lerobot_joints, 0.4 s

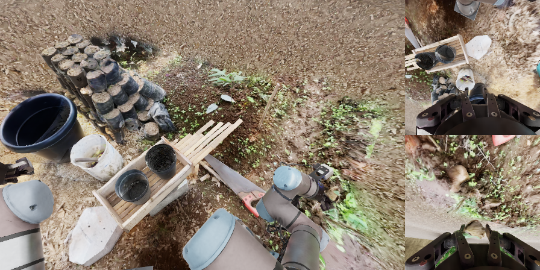R joints 38 -106 153 -178 -121 25, 225 -547 275, -7 -77 -64, 100 -1 -9, 54. L joints 103 -122 105 -97 -90 -10, 314 460 538, 41 10 -91, -38 92 -7, 40. Camera 4 -24 1112, 56 -6 -83, -12 -99 0
{"right_j1.pos": 37.6, "right_j2.pos": -106.3, "right_j3.pos": 153.5, "right_j4.pos": -178.2, "right_j5.pos": -120.8, "right_j6.pos": 24.9, "right_grip.pos": 62, "left_j1.pos": 103.0, "left_j2.pos": -121.8, "left_j3.pos": 104.7, "left_j4.pos": -97.3, "left_j5.pos": -89.7, "left_j6.pos": -10.0, "left_grip.pos": 45}

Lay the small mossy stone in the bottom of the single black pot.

{"right_j1.pos": 44.3, "right_j2.pos": -103.7, "right_j3.pos": 147.9, "right_j4.pos": -171.6, "right_j5.pos": -119.2, "right_j6.pos": 25.7, "right_grip.pos": 16, "left_j1.pos": 103.0, "left_j2.pos": -121.8, "left_j3.pos": 104.7, "left_j4.pos": -97.3, "left_j5.pos": -89.7, "left_j6.pos": -10.0, "left_grip.pos": 45}
